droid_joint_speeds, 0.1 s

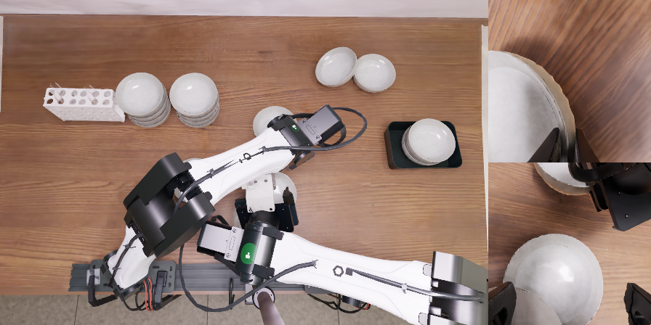R joints 74 83 52 -61 47 66, 178 -66 136, 70 -21 -68, 4 -94 33, 71. L joints -54 125 96 -43 -17 6, 325 -120 65, 41 -8 -91, -77 -56 -30, 11. Camera 59 -4 785, 28 -1 -96, 1 -100 1

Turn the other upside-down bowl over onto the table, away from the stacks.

[0.00, 0.00, 0.00, 0.00, 0.00, 0.00, 0.27, 0.00, 0.00, -0.01, 0.00, 0.00, 0.00, 1.00]
